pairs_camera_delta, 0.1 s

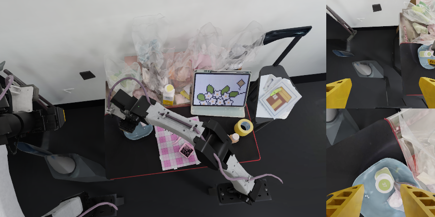R -150 51 847, -37 23 90, 33 -87 36, 50. L -375 28 611, -5 -9 99, 99 -11 4, 94. Camera 882, -1 -39 -92

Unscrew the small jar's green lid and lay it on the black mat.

R: position x=+0 y=+0 z=+0 grip=+1 | L: position x=+0 y=+0 z=+0 rotation rx=+0.1 ry=+0.0 rz=+0.0 grip=+1
